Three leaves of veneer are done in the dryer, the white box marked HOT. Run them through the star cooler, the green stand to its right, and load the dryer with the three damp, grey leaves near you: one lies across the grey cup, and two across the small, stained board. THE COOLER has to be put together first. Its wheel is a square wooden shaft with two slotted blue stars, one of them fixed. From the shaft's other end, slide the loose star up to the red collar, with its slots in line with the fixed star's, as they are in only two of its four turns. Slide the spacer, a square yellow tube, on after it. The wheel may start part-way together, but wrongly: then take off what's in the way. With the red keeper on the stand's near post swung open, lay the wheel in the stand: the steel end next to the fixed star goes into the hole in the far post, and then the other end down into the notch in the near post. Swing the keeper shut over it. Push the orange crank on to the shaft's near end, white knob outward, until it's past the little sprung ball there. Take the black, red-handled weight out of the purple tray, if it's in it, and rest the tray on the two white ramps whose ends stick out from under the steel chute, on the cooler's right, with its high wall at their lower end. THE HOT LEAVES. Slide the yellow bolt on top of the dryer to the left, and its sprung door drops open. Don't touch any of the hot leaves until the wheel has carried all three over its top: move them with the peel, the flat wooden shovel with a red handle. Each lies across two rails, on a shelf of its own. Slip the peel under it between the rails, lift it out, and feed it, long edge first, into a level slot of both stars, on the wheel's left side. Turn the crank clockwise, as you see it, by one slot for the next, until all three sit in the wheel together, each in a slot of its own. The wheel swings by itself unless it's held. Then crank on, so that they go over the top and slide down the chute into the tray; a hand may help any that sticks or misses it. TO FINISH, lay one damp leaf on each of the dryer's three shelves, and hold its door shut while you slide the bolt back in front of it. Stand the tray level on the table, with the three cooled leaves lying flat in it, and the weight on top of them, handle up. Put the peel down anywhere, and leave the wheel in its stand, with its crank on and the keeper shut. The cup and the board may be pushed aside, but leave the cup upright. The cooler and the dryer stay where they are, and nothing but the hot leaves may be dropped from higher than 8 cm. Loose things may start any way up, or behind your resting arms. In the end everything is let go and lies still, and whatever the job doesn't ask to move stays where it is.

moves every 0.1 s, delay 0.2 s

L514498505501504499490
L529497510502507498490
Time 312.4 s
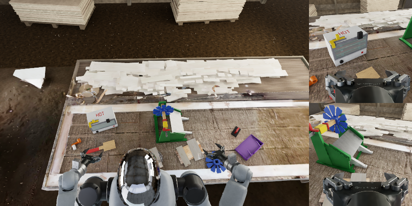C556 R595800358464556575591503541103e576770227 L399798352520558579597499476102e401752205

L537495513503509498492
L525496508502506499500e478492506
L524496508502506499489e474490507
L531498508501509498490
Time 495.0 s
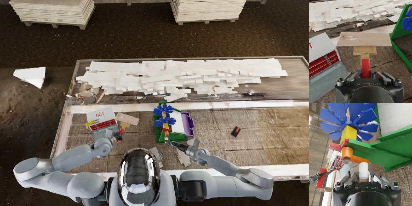C556 R518810370424541551550586504023e626724282 L442794383522575563595499468022e345721295

L508497520501518500490
L508500519501519500490
L509501519500519500490
L508499521500519500490
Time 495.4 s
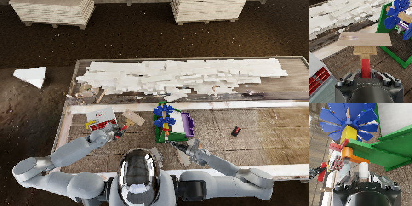C556 R518810370424541551550586504023e626724282 L446793389536575556584500445022e345720295

L508499520500519500490
L507500519500518500490
L507500520500518500490
L508500520500518500490e511493532
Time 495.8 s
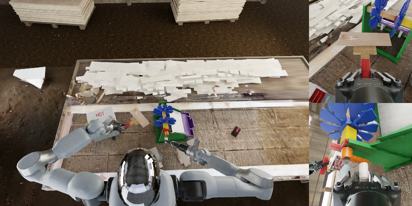C556 R518810370424541551550586504023e626724282 L451794395553575541561500421022e347722303

L508499521500518500490e514491535
L502499514500511500490
L502499513500509500490
L505500510500512500490
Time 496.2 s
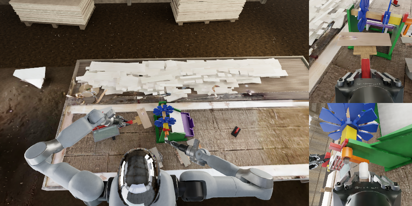C556 R518810370424541551550586504023e626724282 L454794401561575526539500408022e352720315

L507497513501511500490
L501498510500505500490
L502498507500505500490
L504498506500507500490
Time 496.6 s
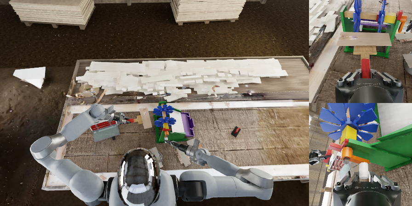C556 R518810370424541551550586504023e626724282 L456795404564575517525500403022e356720322

L505498508500507500490
L503498508500506500490
L503498507500506500490
L503498507500506500490
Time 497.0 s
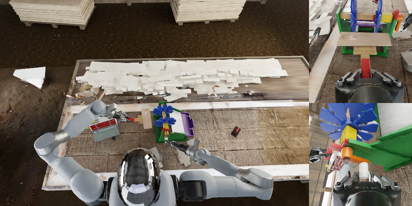C556 R518810370424541551550586504023e626724282 L457795406565575511517500401022e358720326

L502498505500503499490
L501498503
L501498501
L501498500e500495501
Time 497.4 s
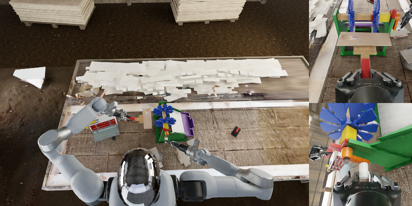C556 R518810370424541551550586504023e626724282 L457795408566575506510500400022e361720330

L501498500
L500497501
L501496501
L501497501
